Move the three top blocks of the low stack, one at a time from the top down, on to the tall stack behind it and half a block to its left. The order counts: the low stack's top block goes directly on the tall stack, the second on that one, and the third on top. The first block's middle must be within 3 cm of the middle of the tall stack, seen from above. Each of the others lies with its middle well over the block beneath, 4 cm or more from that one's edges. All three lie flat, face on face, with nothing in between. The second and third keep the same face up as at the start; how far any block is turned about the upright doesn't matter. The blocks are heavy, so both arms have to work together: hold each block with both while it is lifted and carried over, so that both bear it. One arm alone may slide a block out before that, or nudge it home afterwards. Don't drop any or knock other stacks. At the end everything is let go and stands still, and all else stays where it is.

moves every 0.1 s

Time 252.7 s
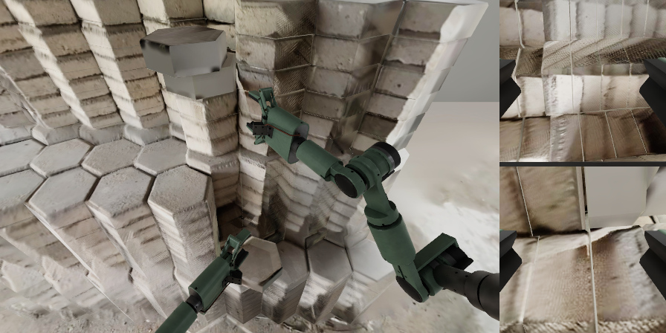C542 R502583391450502587508401507074e594637299 L500652336556512582493599491074e388646224 E496542

R530567484498507501500e542526451
R522552481499504501500e534517459
R512530486e521509474
R504512494e507503490
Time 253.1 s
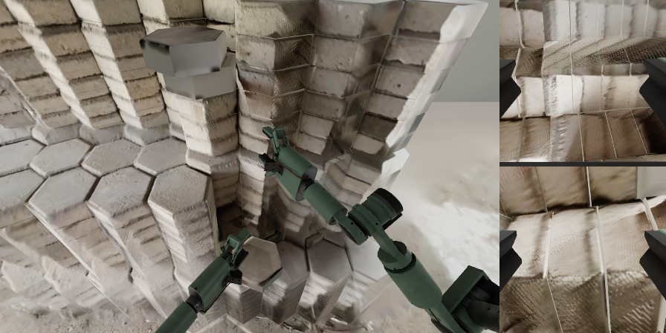C542 R510602385454503589509401508074e606645283 L500652336556512582493599491074e388646224 E496542

R501501499
hold
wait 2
R503506498500501499500e503501495
R511523493500502498500e514504483
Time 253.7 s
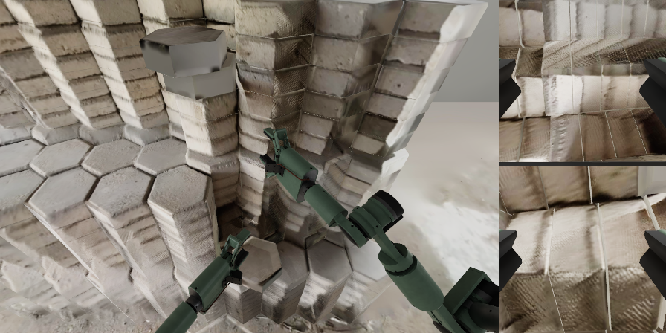C542 R511604384455502589509401507074e608645280 L500652336556512582493599491074e388646224 E496542

R518544483500503497500e528507467
R523560470500502495500e538506453
R522568456501499493500e545502443
R519571443500496492500e548496439
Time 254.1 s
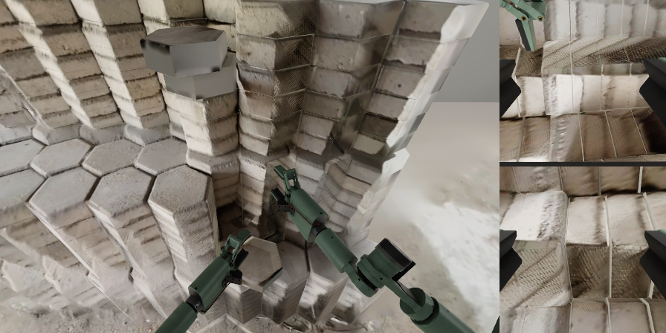C542 R519629369456505590503400506074e623647261 L500652336556512582493599491074e388646224 E496542

R513566433499493493500e545490441
R509556432498491494500e539487448
R505542442498492495500e530486460
R503526462498495497500e518490476
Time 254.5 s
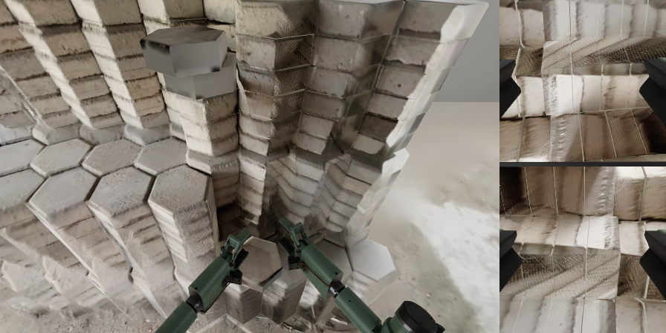C542 R522651343447511584495401509074e638643241 L500652336556512582493599491074e388646224 E496542

R501509485499498498500e507496491
R501501498
hold
hold
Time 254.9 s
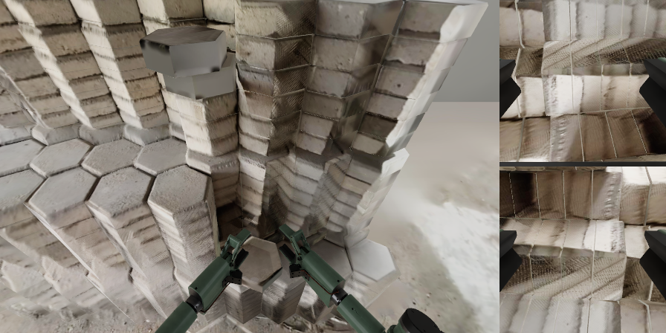C542 R522652341446512583493401510074e639643239 L500652336556512582493599491074e388646224 E496542

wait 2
R500507500e500506500 L500507500e501506499
R500514500e500513500 L500514500e501513499
R500517500e500518500 L500518500e500518499
R500517500e500518500 L500517500e500518500
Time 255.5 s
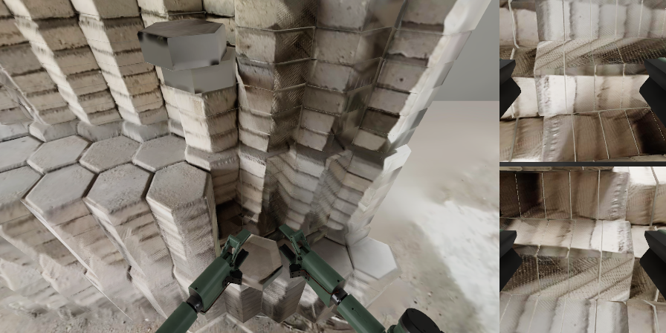C541 R520650345446512583493401510074e637640243 L498649340556512582493599491074e387643227 E496542

R500518500e500517500 L500517500e500518500
R500518500e500517500 L500518499e500517500
R500517500e500517500 L500518500e500517500
R500517500e500518500 L500518500e500518500
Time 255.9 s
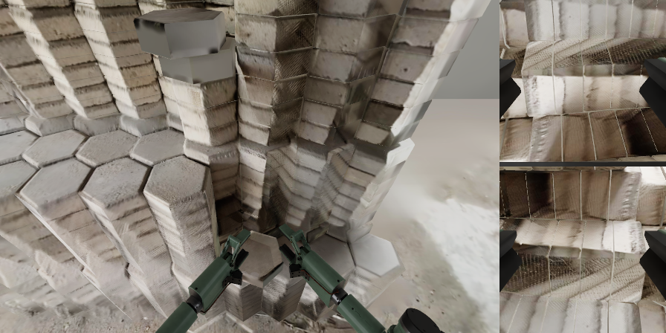C542 R520650345447512584493401510074e636639242 L498649341557512582493599491074e385643229 E496542

R500518500e500518500 L500517500e500518500
R500518500e500517500 L500517500e500518500
R500517500e500517500 L500517500e500517500
R500518500e500517500 L500518500e500518500
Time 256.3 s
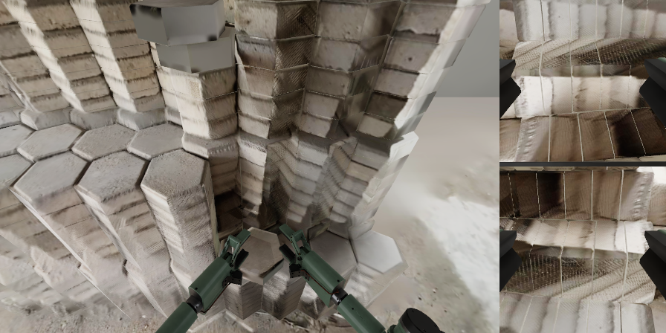C542 R521650344445512583493401510074e639640243 L499649340555512582494599490074e388643226 E496542

R500518500e500518500 L500518500e500518500
R500518500e501518500 L500517500e500518500
R500517500e500517500 L500517500e500517500
R500517500e500517500 L500518500e500517500
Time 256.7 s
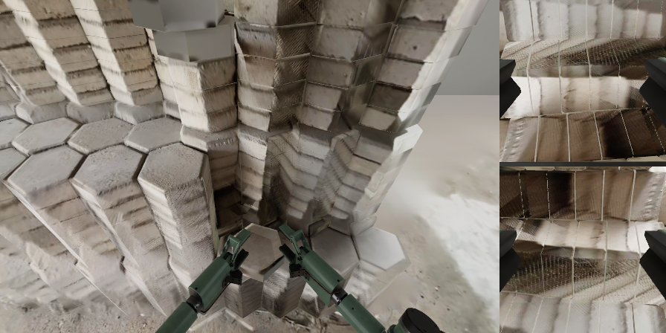C541 R516652345445512582493401510074e635641244 L494651340555512583494599490074e384645225 E496542

R500518500e500517500 L500518500e500518500
R500518500e500518500 L500517500e500518500
R500518500e500517500 L500517500e500518500
R500518500e500517500 L500518500e500517500
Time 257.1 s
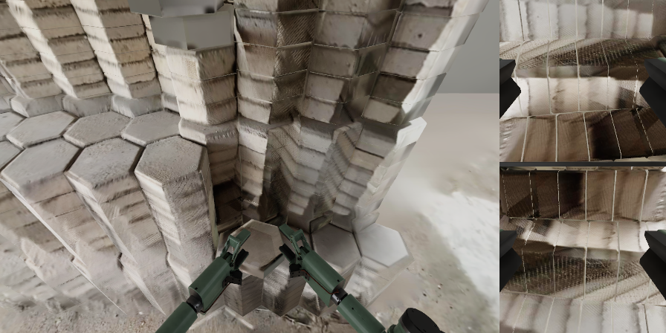C543 R520651342444512582493401510074e638641242 L498650337554512583494599490074e388645222 E496542

R500517500e501517500 L500518500e500518500
R500517500e500518500 L499517500e500518500
R500518500e500518500 L500518500e500518500
R500518500e501517500 L500518500e501517500
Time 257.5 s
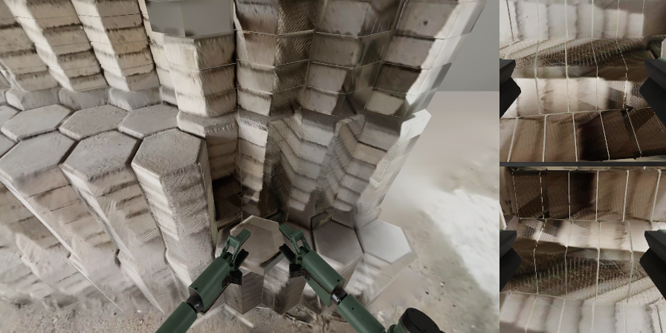C541 R522649347445512583493401510074e639639246 L500649342555512583494599490074e389643229 E496542

R500518500e501517500 L500517500e501517500
R500517500e501517499 L500517500e500518500
R500517500e500518499 L500518500e500518500
R500518500e501518500 L500518500e500518500
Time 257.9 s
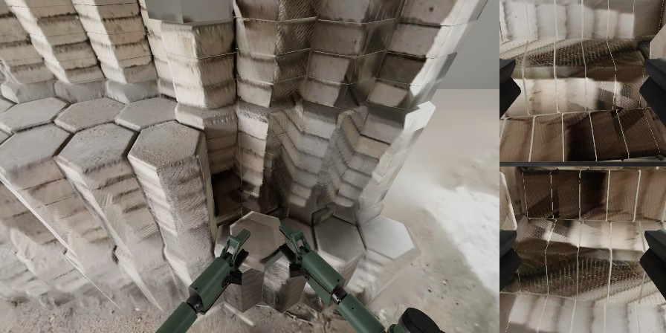C541 R520650345446512583493401510074e638640243 L499649340556512582494599490074e387643227 E496542

R500518500e501517500 L500518500e500517500
R500517500e500517500 L500518500e500517500
R500517500e501517500 L500517500e500518500
R500518500e501518500 L500517500e500518500
